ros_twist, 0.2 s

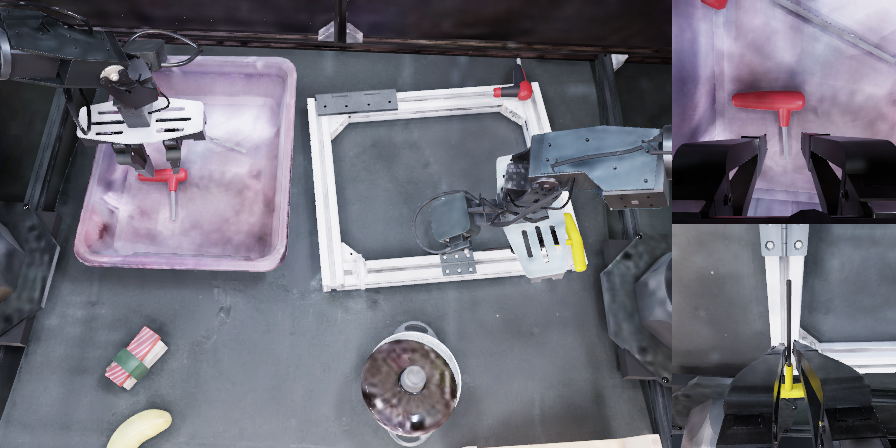R 60 -256 78, 4 -18 -98, 99 15 1, 3. L 151 233 69, 1 0 -100, 11 -99 0, 26. Camera -232 -25 778, 40 2 -92, 5 -100 0

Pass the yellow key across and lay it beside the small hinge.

right_twist: {linear: {x: -0.001, y: -0.004, z: -0.031}, angular: {x: -0.02, y: -0.02, z: 0.00}}
right_gripper: {position: 0.000}
left_twist: {linear: {x: 0.000, y: 0.000, z: 0.000}, angular: {x: 0.00, y: 0.00, z: 0.00}}
left_gripper: {position: 0.027}
